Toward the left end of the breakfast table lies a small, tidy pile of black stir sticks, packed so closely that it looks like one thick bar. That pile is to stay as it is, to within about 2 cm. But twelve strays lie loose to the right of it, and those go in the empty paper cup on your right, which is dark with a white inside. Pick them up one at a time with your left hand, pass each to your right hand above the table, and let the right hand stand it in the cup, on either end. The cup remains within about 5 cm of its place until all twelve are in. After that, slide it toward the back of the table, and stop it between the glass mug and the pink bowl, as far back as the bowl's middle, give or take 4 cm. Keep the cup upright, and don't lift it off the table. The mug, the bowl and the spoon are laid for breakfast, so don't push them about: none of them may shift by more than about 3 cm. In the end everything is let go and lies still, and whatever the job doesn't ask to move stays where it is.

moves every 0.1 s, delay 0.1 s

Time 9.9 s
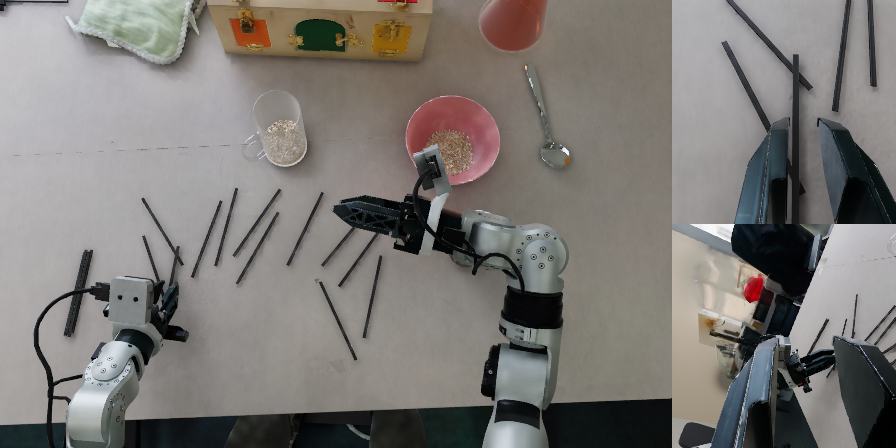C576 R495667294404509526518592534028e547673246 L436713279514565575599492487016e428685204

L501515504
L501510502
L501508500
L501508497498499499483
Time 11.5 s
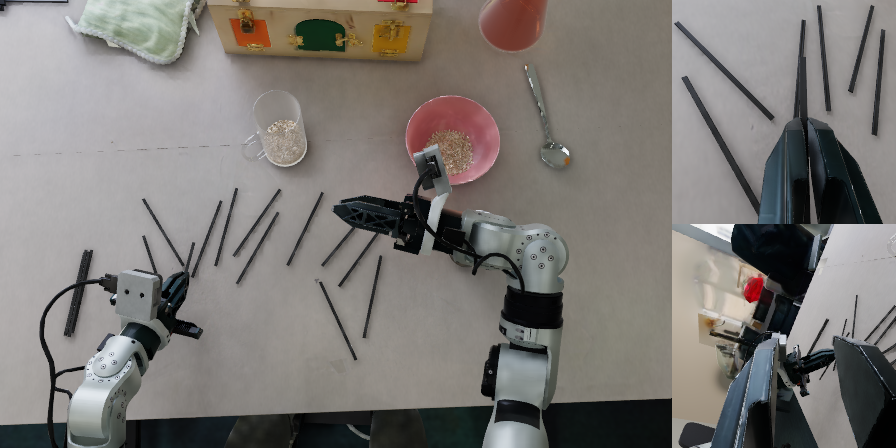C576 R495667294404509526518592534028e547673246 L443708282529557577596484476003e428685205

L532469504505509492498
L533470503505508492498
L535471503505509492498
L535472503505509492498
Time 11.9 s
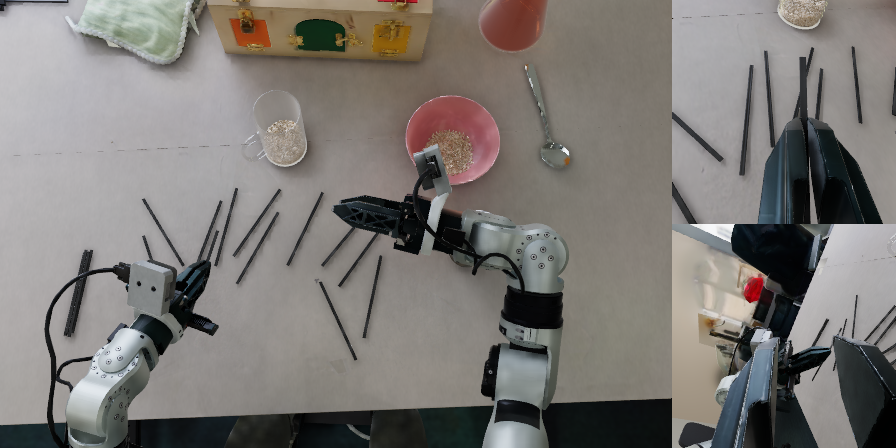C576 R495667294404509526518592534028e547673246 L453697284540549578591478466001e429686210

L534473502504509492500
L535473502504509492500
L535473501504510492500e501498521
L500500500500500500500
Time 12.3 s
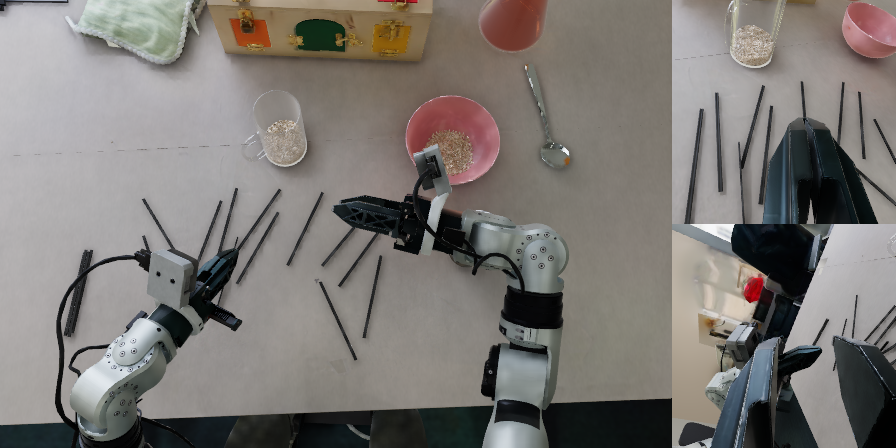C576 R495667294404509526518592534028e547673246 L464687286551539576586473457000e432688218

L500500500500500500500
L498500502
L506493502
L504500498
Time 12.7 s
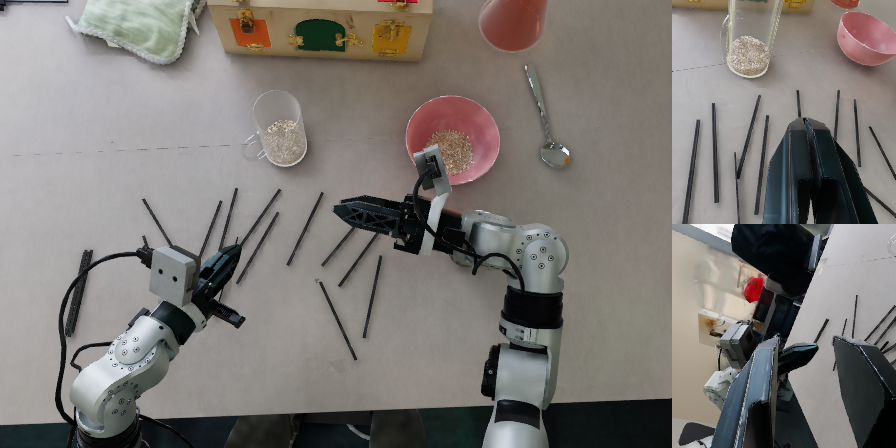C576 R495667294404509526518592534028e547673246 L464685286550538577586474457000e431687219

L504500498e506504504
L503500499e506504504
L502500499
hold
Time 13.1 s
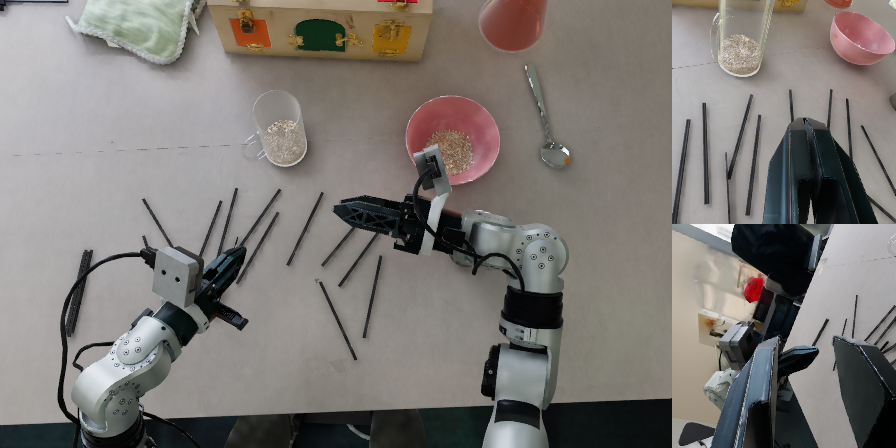C576 R495667294404509526518592534028e547673246 L466685286552538576585472455000e432688219

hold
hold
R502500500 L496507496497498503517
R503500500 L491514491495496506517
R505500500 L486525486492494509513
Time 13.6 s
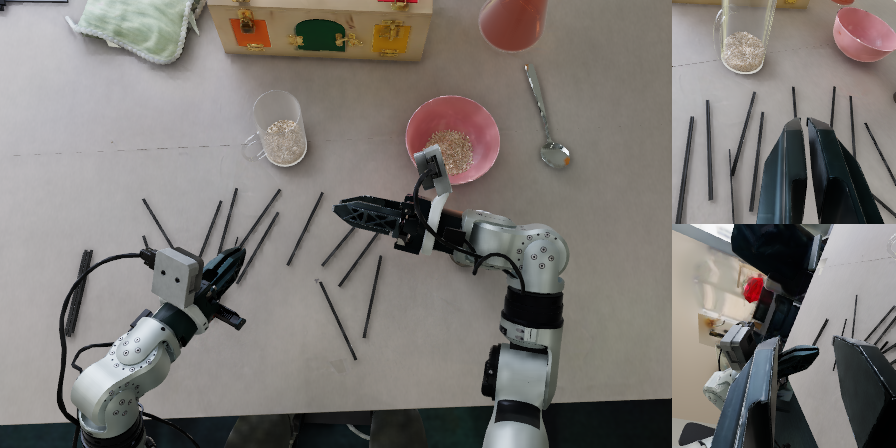C576 R495667294404509526518592534028e547673246 L465687285550541576587474457009e432688218

R506501500 L484530483492494510500e490494473
R506501501 L486525487494495508500e488492475
R506501501 L488523490495495507500
R506501501 L492521494497496505500
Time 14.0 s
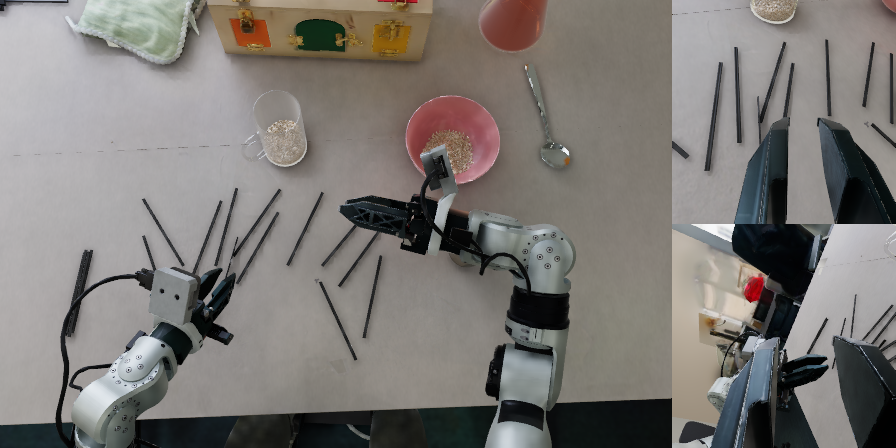C576 R497667294404509526518592535028e548673246 L459696280540553575592480465016e429686211

R505500500 L490523493496496506500
R504500500 L492519494497497505500
R503500500 L494514496498497504500
R503500500 L496512498497497504500
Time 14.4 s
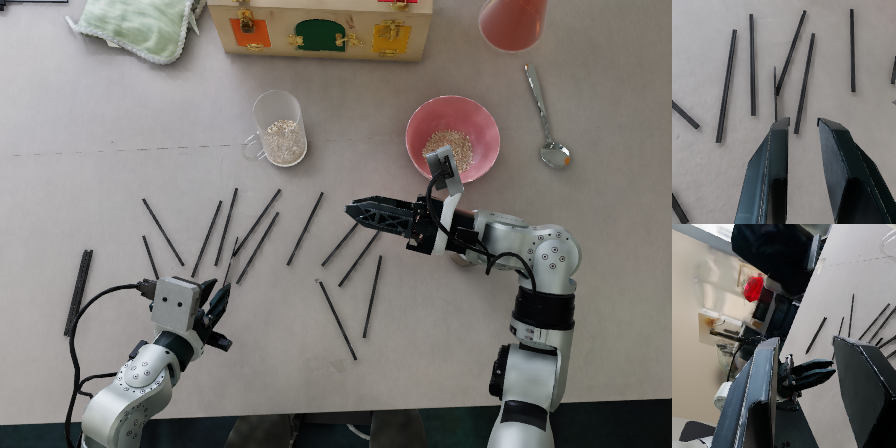C576 R499667294404509525518592535028e549672246 L456703277533558574594485470016e429686207

R502500500e507497499 L497511500497497504500
R502500500e507497498 L497512500496498504500e498499502
R501500500 L497512500497498503500e498498501
L498510500497498503500
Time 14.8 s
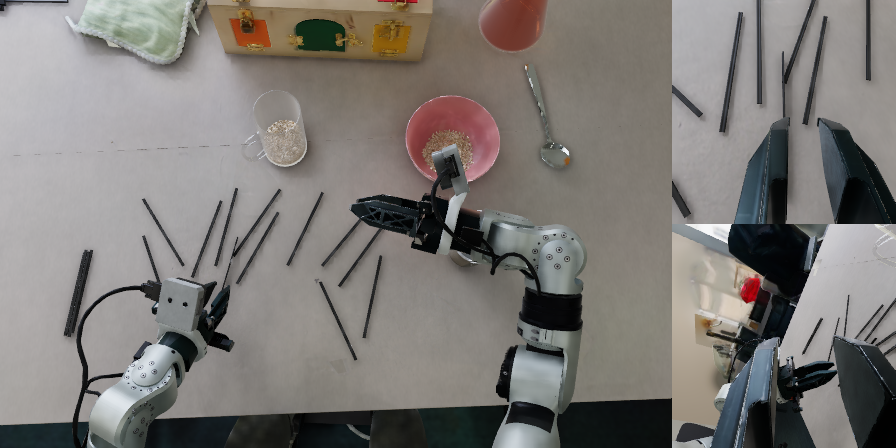C576 R500667294404510526519592535028e551671246 L455707277529562573595488472016e429686207

R502501500 L499510500497497502500
R503502501 L498509500497497503500
R503502501 L498507500498498502500
R502503501 L499503500
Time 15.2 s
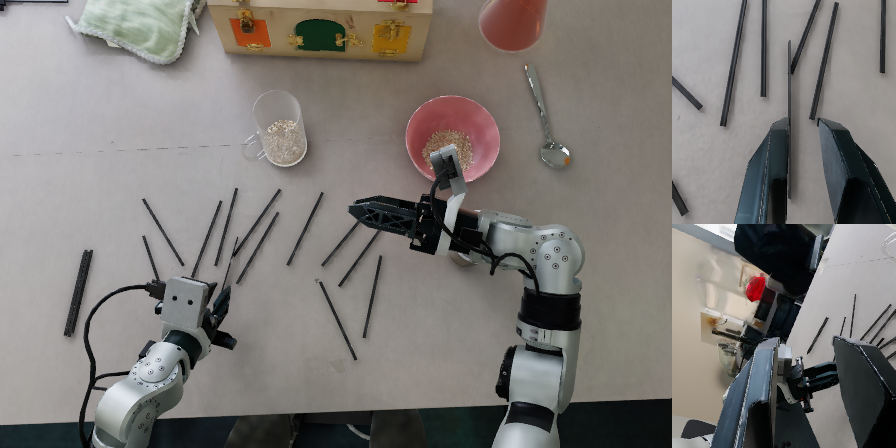C576 R499667294404508525517592535028e551671246 L455710277526565572596490475016e430686207

R502502501 L499502500
R501502501
hold
hold
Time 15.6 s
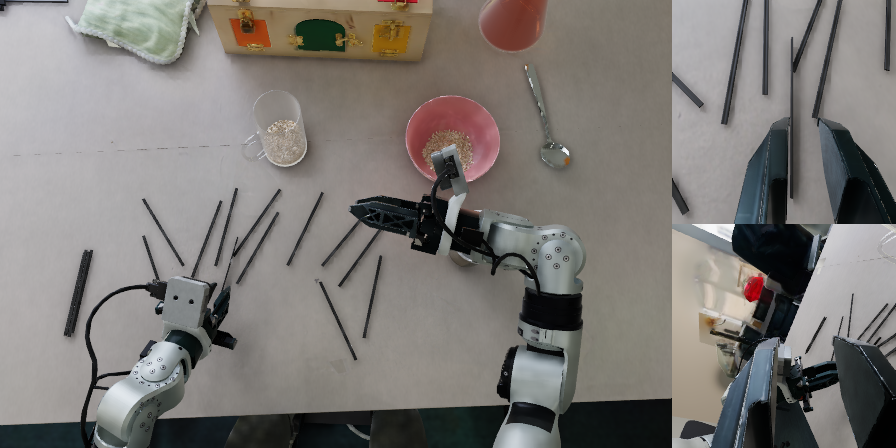C576 R500667294404509525518592535028e551671245 L455710277525565572596491475016e430687207

hold
hold
L500505502
L499510505
L498514506501500501500
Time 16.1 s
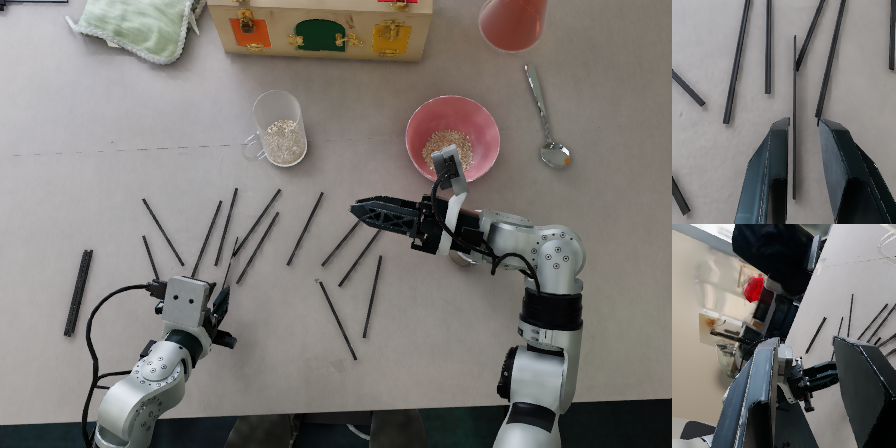C576 R500667294404509526518592535028e551671245 L454711278524566572597491476016e430687207

L498514505
L499511504
L499507502
L499507501
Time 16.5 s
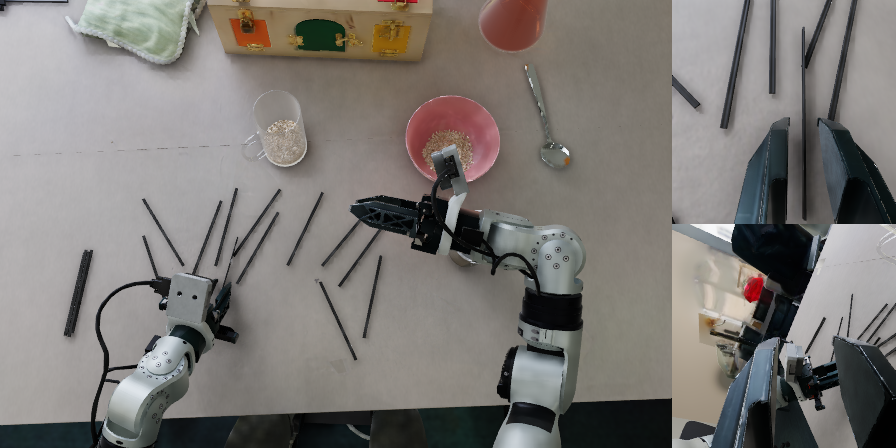C576 R500667294404509526518592535028e551671245 L454716279523565572597492476016e430687207

L499507501
L499508501
L499508499
L499509497
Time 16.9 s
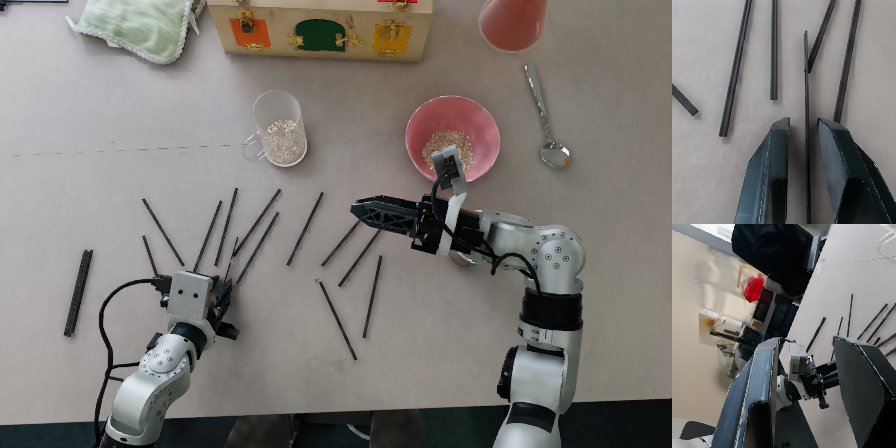C576 R500667294404509526518592535028e551671245 L454716281524563574597492476016e430687207

L499511496497500501500
L499510495497500501483
L499510494496500501483
L500509493495500500494
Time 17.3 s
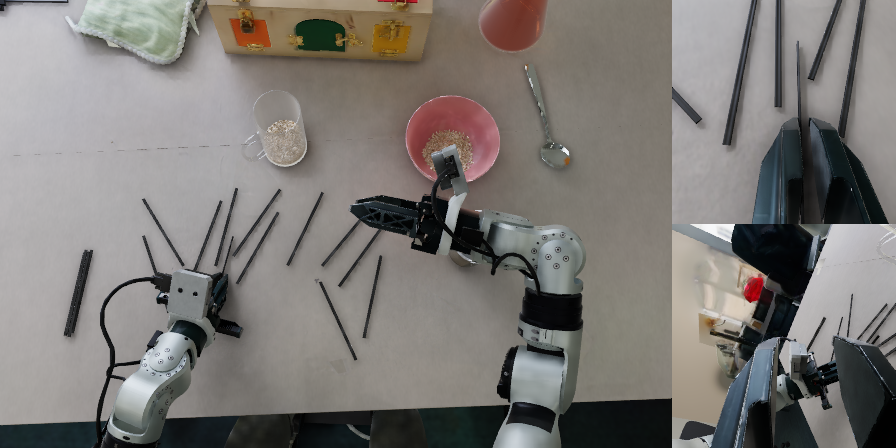C576 R500667294404509526518592535028e551671245 L454716282524561575597493476004e430687207

L499510492495500501500
L499510492495500501500
L499510493495500501500
L499510492495500501499
L499510492495500501499
L499510492495500501499
L499510492495500501499
L499510492495500501499
L499510492495500501499
L499510492495500501499
L499510492495500501499
L502500493497503497499
R500500499 L505490493500506494499
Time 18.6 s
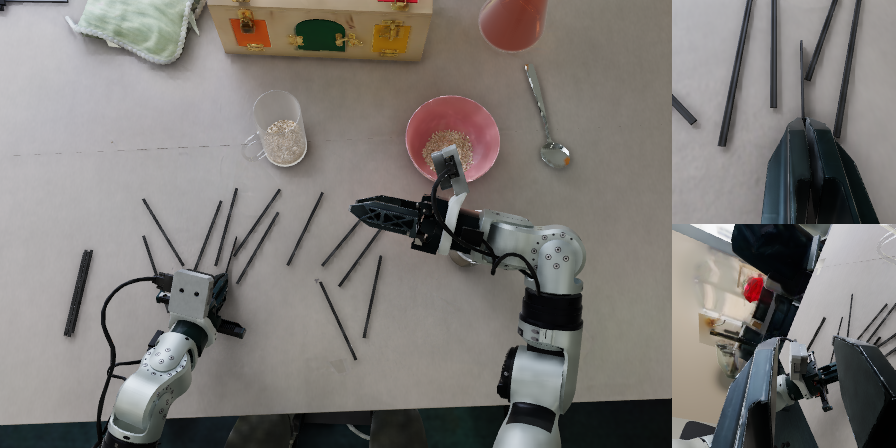C576 R500667294404509526518592535028e551671245 L454716282524561575597492475001e430687207

L512477495502508491499
L519466500506508489499
R500497500 L520465503506507490499
R500497500 L522465502506507491499
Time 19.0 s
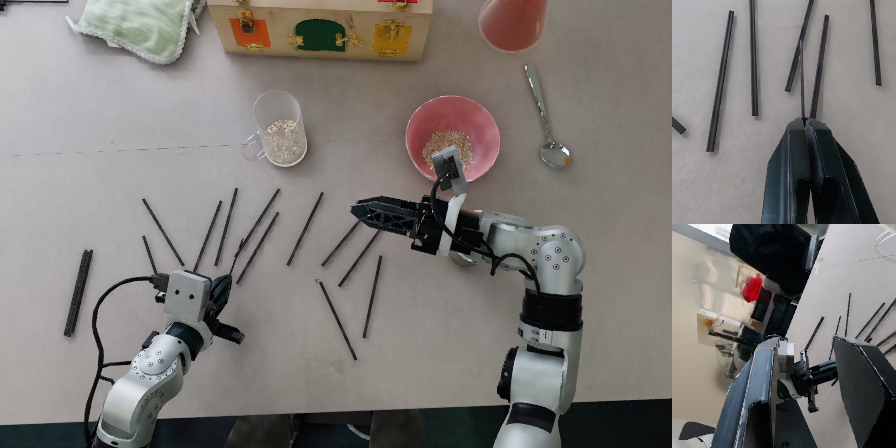C576 R500668294404510526519592534028e551671245 L458710281535557574594485468001e429686207

R500498500 L525465502506508491499
L527463502506508491499
L528464502505508490499
L528464501505508490499
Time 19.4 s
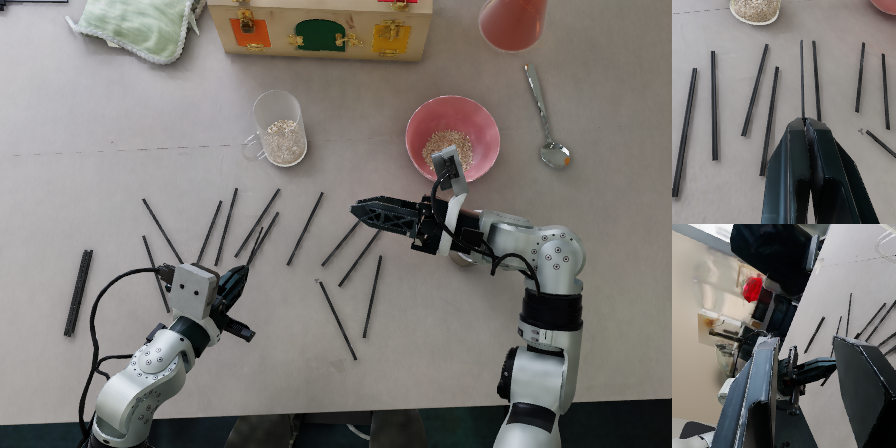C576 R500668294404510526518592534028e551671245 L466698282546548575589478459001e429686212

L528465501505508490499
L527467501505508491499
L525470500504508492499
L522475499503507493499
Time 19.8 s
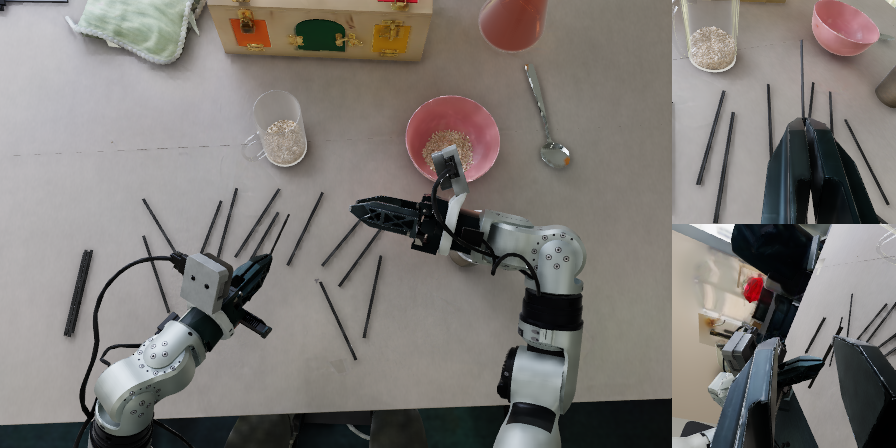C576 R500667294404509526518592534028e551671245 L475686284557537573582472450001e431687219

L518480499503506494499
L513486499502504495499
L511489499501504495499
L510489499501504495499
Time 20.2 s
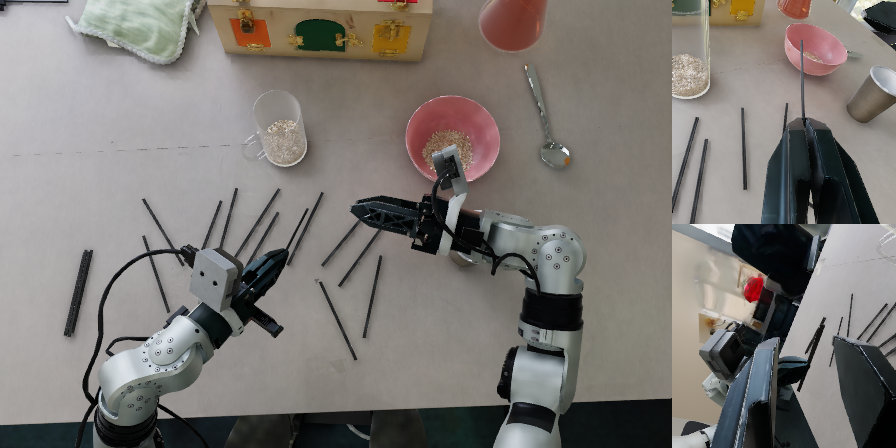C576 R500667294404509526518592534028e551671245 L480679284563531571578469445001e433687224

L509489500502504495499
L508491500502504496499
L508491499502504496499
L507491500502503496499
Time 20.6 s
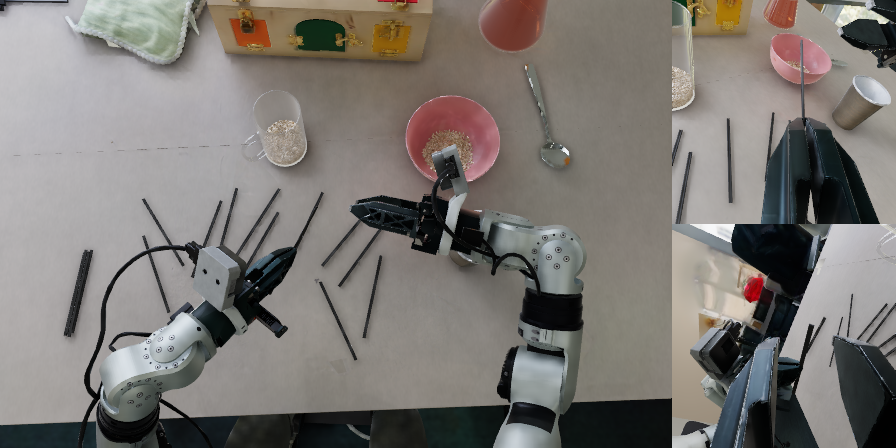C576 R500667294404509526518592534028e551671245 L482676283567527569574467442001e434687225

L507491500502503496499
L505493500501503497499
L504496500
L502498500
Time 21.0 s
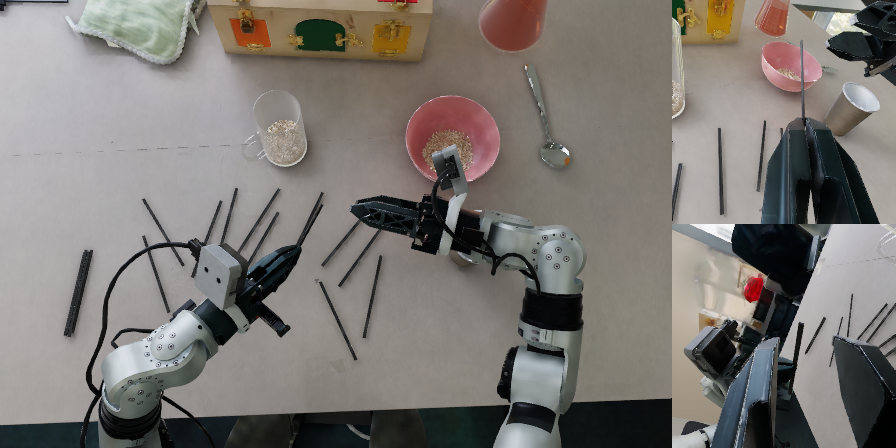C576 R500667294404509526518592534028e551671245 L484674284569524569572466440001e434687226

L503498499
L502498499
L502498499
L502499499
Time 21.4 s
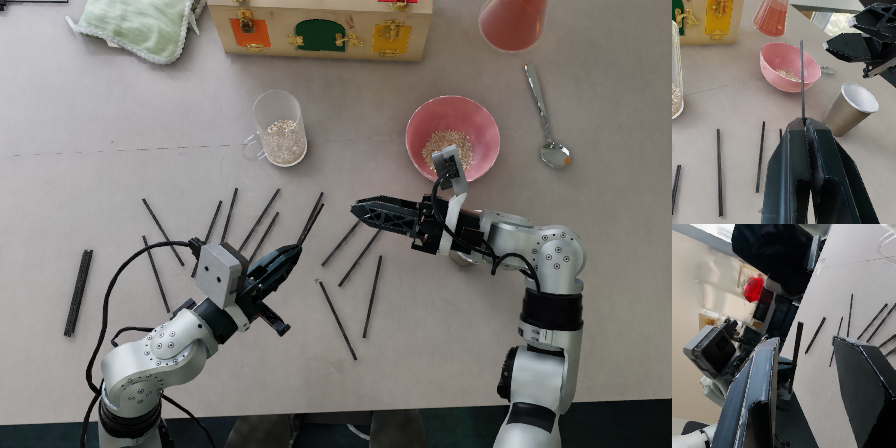C576 R500667294404509526518592534028e551671245 L484674284569523568571466439001e434687227

hold
hold
hold
R486503497499500500500
R471507495498500501500
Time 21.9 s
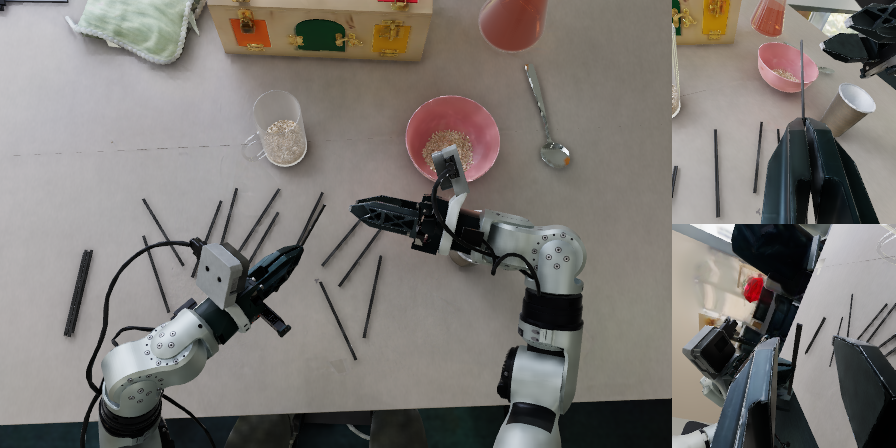C576 R500668294404510526518592534028e551672245 L485674284570523568571465439001e434687227

R473504495
R477504499
R477505500
R480505499499500499472
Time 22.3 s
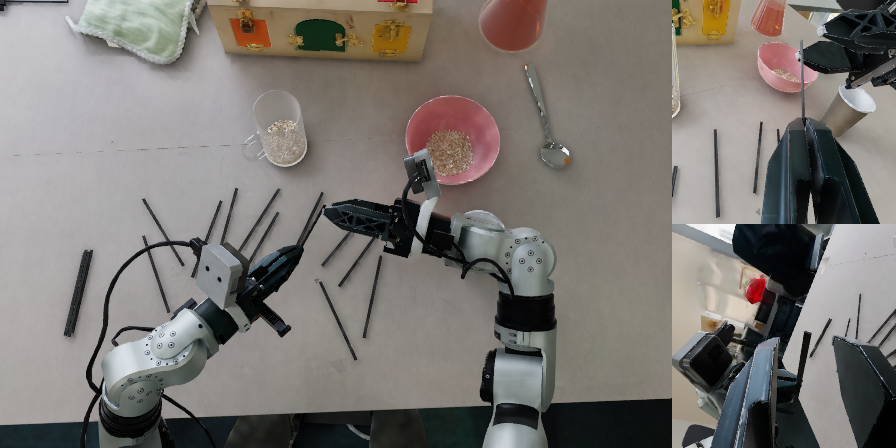C576 R491669293404508526516593533028e547675245 L485674284570523568571465439001e434687227

R490505500500501498472
R497503500500500498485
R497501498
R497501498
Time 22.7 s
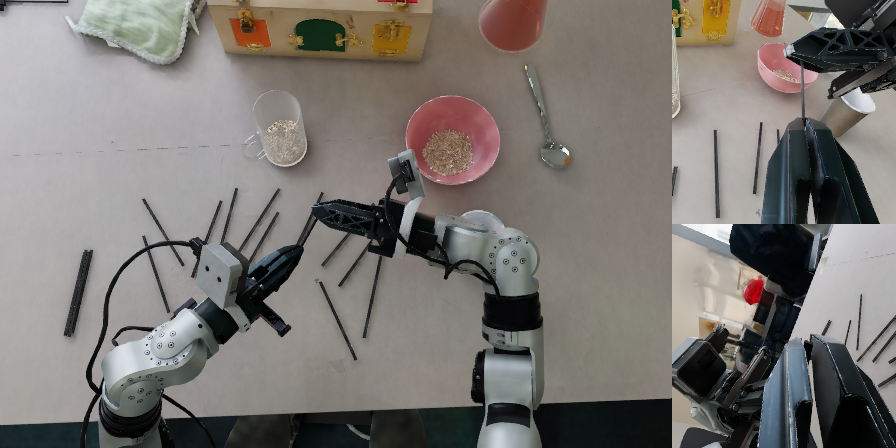C576 R488670294404509526518593533003e544676246 L485674284570523568571465439001e434687227

R497501498
R500501500502500498497 L495498497499496501516
R502500503505501497497 L491496495497492503516
R512499506509504493497 L480499492494487505512
R522499511512506491497 L472502489493484505500
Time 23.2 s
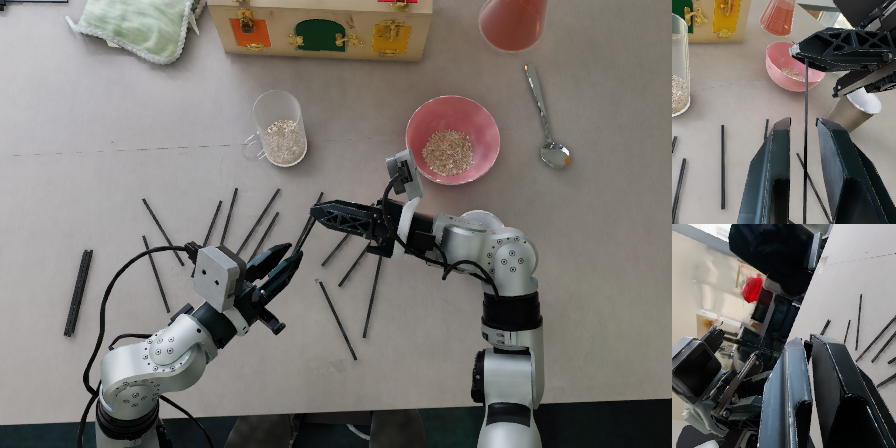C576 R488669294404510527520591535003e545675246 L482673283565527571575466444015e433686226

R532496511513507490497 L465509489492482505500
R537496510513507491497 L462512491493483505500e480488469
R531495507510505493497 L469510495495487504500e483488473
R531496505510505493497 L469512497496487504500
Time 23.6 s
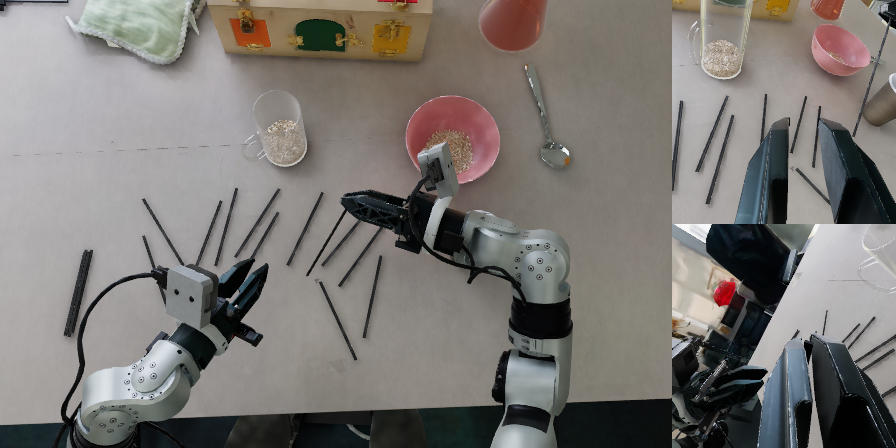C576 R498668296408517535532583546003e551673244 L471678279548539579587468463016e427683219

R534496505510505492497 L468514497497485503500
R532496504509505493497 L469515498497486504500
R532496504509505493497 L467516499497486506500e497495479
R535496504511506493497 L465520499495485507500e496494480
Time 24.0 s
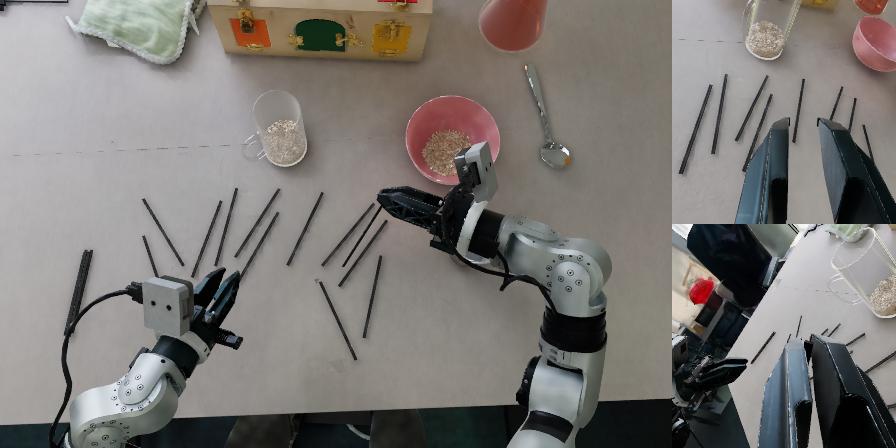C576 R508667297411521540541574553003e557670242 L462683278536545582592469477016e425682211

R533496505510506493497 L468518499496486506500
R533494504511506493497 L468518500496485505500
R536494504511506492497 L465522500495484506500
R534495504510507493497 L468521499495486506500
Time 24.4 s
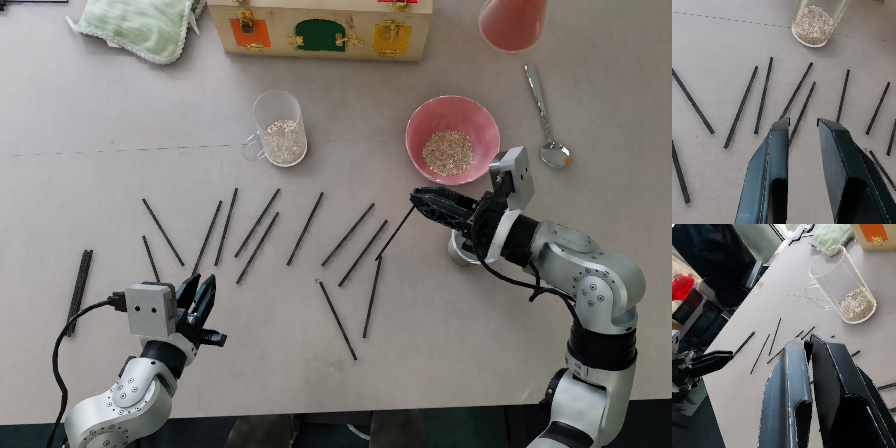C576 R518665297415523547549564559003e563668238 L452690278521551583596473492016e424681206

R535495504511507493497 L467523499495485506500
R537495503512506493497 L466526498494485507500
R536495504511506493497 L470524498494486506500
R531495503510506493497 L473522499494487506500
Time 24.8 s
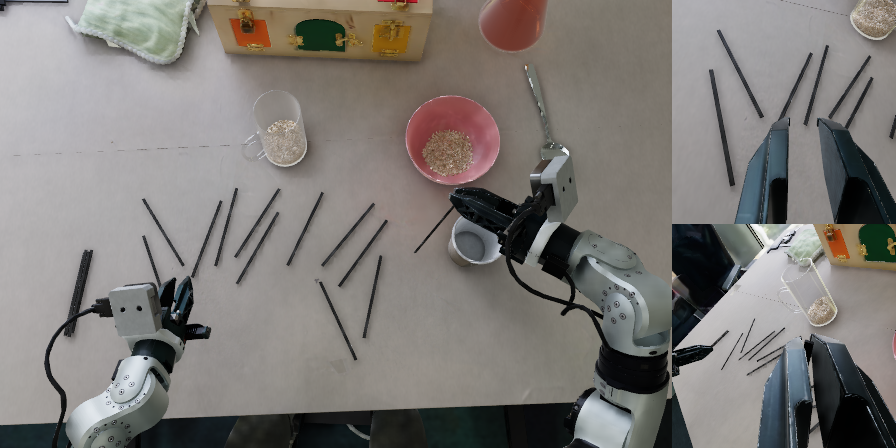C576 R529665297419525554558553562003e568665232 L443697278505557582597479509016e426683203

R529497503509506494497 L476520499495488505500
R529497503509506494497 L477519500495489505500
R525496503508505495497 L480516500496491505500
R521497503506505496497 L484512499497493504500
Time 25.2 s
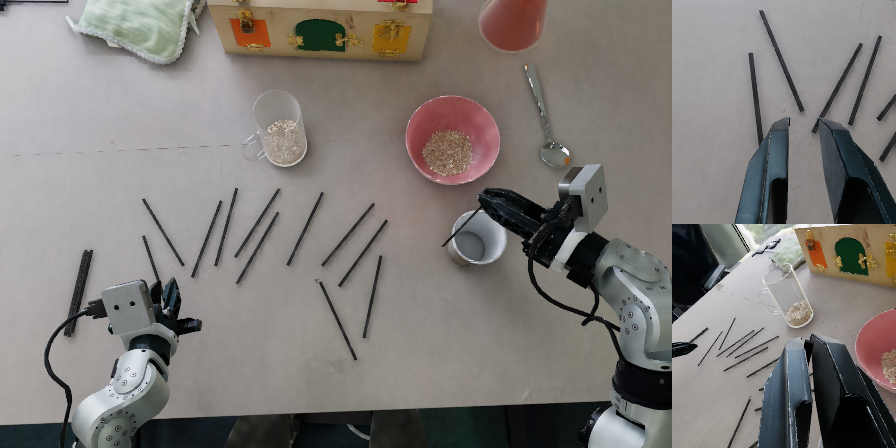C576 R537664297423525559563544564003e571664229 L436704278493562578596484521016e428685203

R518498503506505496497 L487510499498493504500
R517499503506505496497 L489508500498493504500
R517500502506505495497 L490508500497493504500
R516499502506504495497 L491508500497493504500
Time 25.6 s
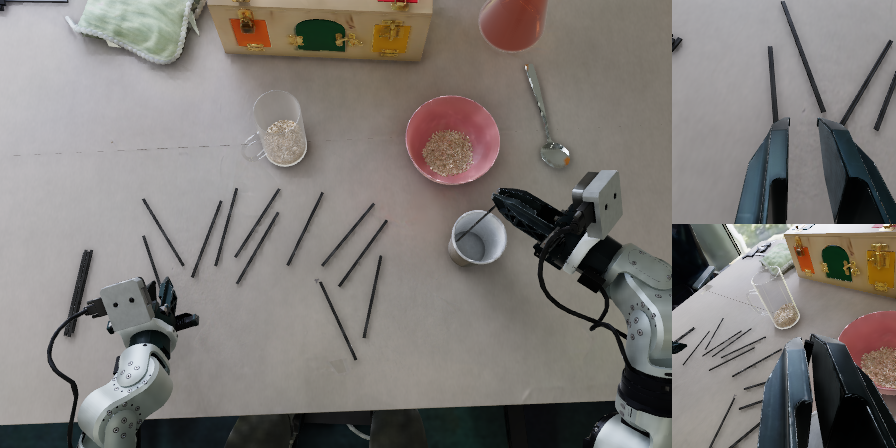C576 R540665297425524562566538565003e572664226 L434707279486563576595487528016e429686204

R515499502505504495497 L491508500497493504500
R515499502505504495497 L491508500497493504500
R513499502504504496497 L492505499498495503500
R511498502503503497497 L494503498499497502500
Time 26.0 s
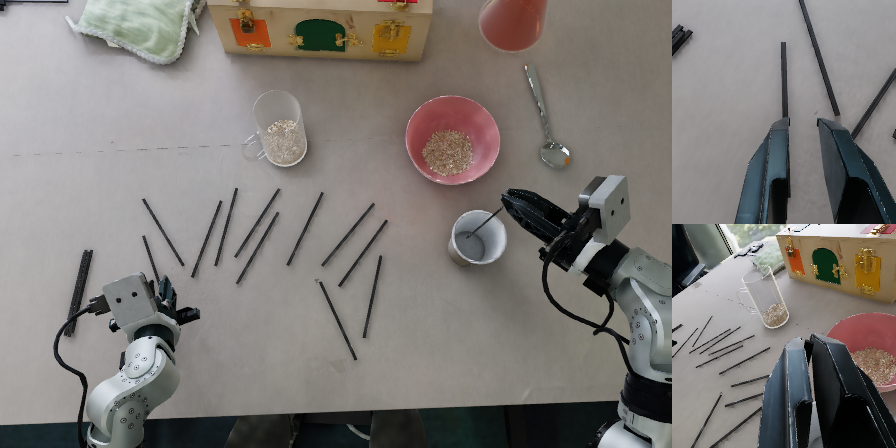C576 R543665297427524564569533565003e572664225 L432710280480565573594491534016e431687206

R509498502502503498497 L495501498
R509499501501503499497 L495500498
R508499501501503499497 L496501498
R508498501501503499497 L496501498
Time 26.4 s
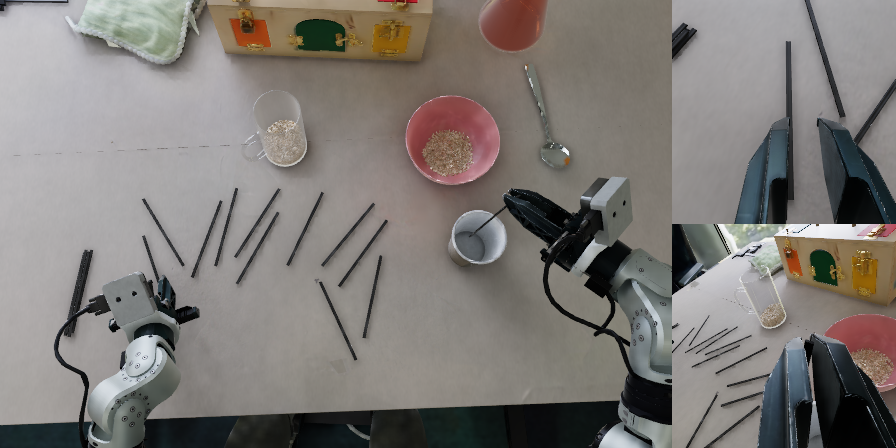C576 R544665297428524565569531565003e572664224 L432710280479565573593491535016e431687206

R506498502 L496500498
R505499501 L498500499
R503500501
hold
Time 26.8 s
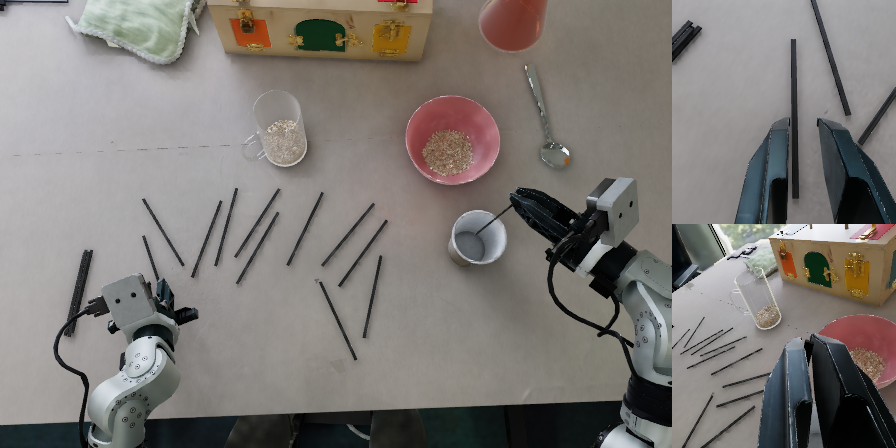C576 R545665297429524567570530564003e572664224 L431711279478566572593492536016e431687206

hold
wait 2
R499510499 L498504502
R498520499 L497509503
R496530498 L497514504
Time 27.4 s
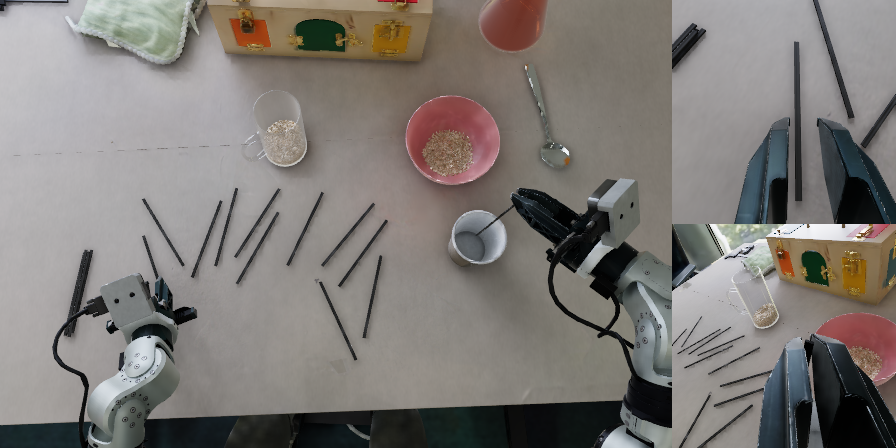C576 R546667297430524567571530563003e572665223 L430711280477565572593493536016e431687206

R495530498 L498515503
R494526498 L499513502
R495521498 L500510501
R496519498 L500509500
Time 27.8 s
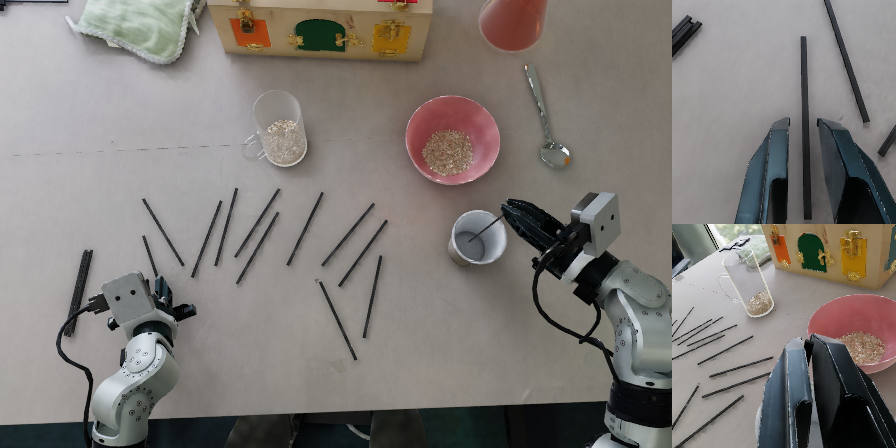C576 R545676297430524568572530563003e571670221 L429715281476565572593493537016e431688206

R496517498 L500508500
R496514498 L500507500
R496513498 L501506500
R496509498 L501505499
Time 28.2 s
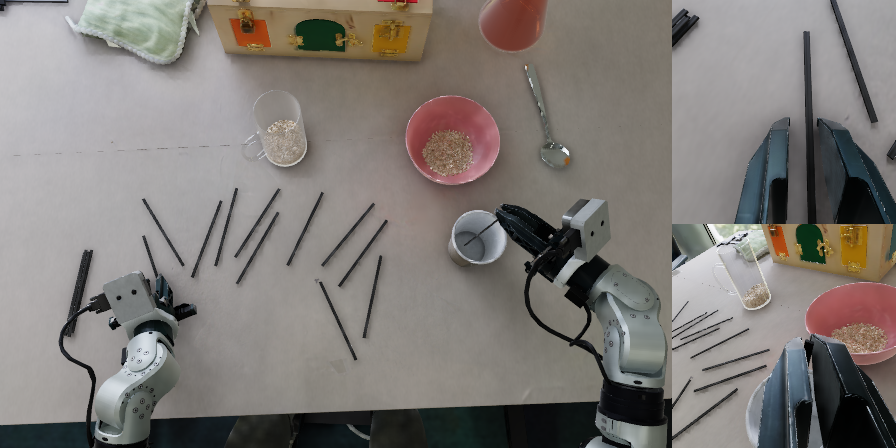C576 R545681296431524568572529563003e570672221 L429716281476565573593493537016e432688206

R496509498 L502506499
R495509498 L502506498
R495511498 L502507498
R496510498 L503508498
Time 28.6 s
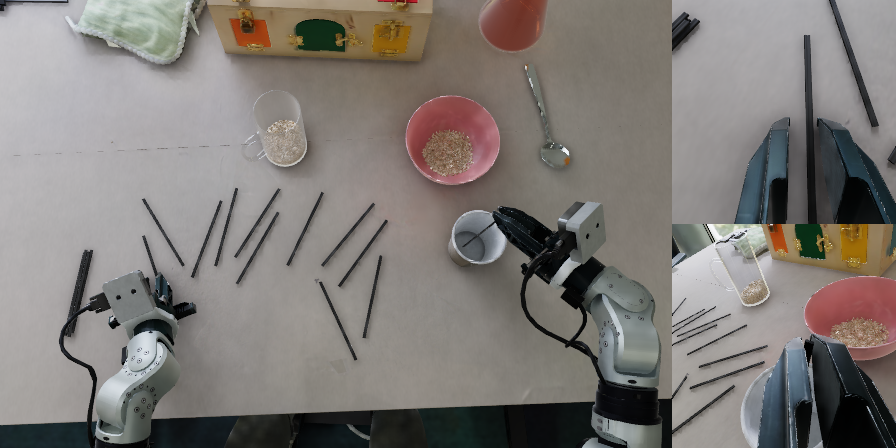C576 R545683296431524568572529563003e569673220 L428716282476564573593493537016e432688206

R496507498500499500514 L503507497498501500484
R496504498500499500510 L503507497497501500484
R496503498500498500507 L504507497497502499494
R496502498 L503507496497501499500
